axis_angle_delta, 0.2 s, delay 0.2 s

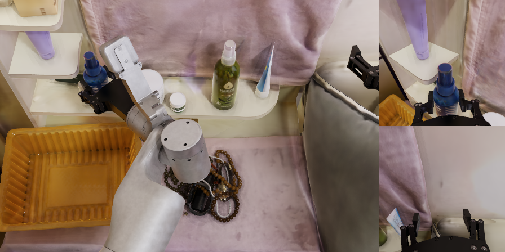R 570 -228 329, 96 12 -26, 13 -99 0, 71. L 601 226 201, 70 64 -31, 67 -74 0, 41. Camera 120 56 894, 49 1 -87, 2 -100 0

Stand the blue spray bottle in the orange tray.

left position: -6.8 4.7 -2.2; rotation: -0.01 -0.02 -1.00 10.0; gripper: 0.0
